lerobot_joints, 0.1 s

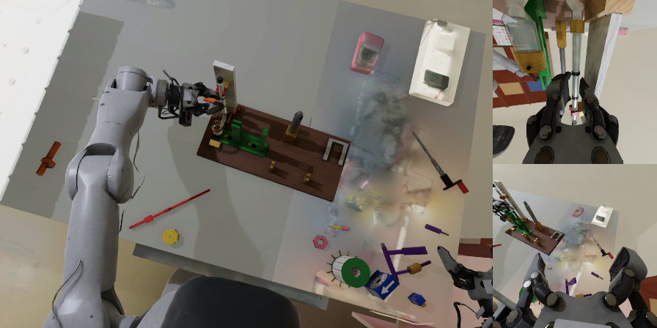R joints -92 -51 155 -122 0 -28 79, 353 -448 320, 89 37 -26, 38 -92 2, 121. L joints -8 -74 91 -32 -171 57 -88, 584 172 145, 19 -96 -23, 98 20 -2, 14. Camera 242 4 1031, 21 6 -98, 26 -97 0
{"right_j1.pos": -92.3, "right_j2.pos": -50.7, "right_j3.pos": 154.9, "right_j4.pos": -121.8, "right_j5.pos": 0.0, "right_j6.pos": -27.9, "right_j7.pos": 79.4, "right_grip.pos": 100, "left_j1.pos": -8.0, "left_j2.pos": -73.9, "left_j3.pos": 90.9, "left_j4.pos": -31.7, "left_j5.pos": -171.3, "left_j6.pos": 57.3, "left_j7.pos": -87.6, "left_grip.pos": 12}

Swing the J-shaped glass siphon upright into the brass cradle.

{"right_j1.pos": -92.3, "right_j2.pos": -50.7, "right_j3.pos": 154.9, "right_j4.pos": -121.8, "right_j5.pos": 0.0, "right_j6.pos": -27.9, "right_j7.pos": 79.4, "right_grip.pos": 100, "left_j1.pos": -8.3, "left_j2.pos": -73.9, "left_j3.pos": 90.9, "left_j4.pos": -32.6, "left_j5.pos": -171.5, "left_j6.pos": 56.8, "left_j7.pos": -87.2, "left_grip.pos": 24}
